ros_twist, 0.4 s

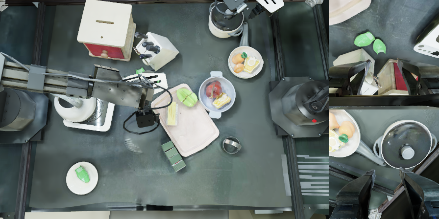R 278 -271 140, 2 1 -100, 85 52 2, 37. L 89 63 84, 46 11 -88, -21 98 1, 47. Camera -141 -11 708, 20 -1 -98, -2 -100 1

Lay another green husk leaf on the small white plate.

right_twist: {linear: {x: 0.000, y: 0.000, z: 0.000}, angular: {x: 0.00, y: 0.00, z: 0.00}}
right_gripper: {position: 0.038}
left_twist: {linear: {x: 0.021, y: -0.009, z: -0.016}, angular: {x: 0.03, y: -0.05, z: -0.04}}
left_gripper: {position: 0.047}
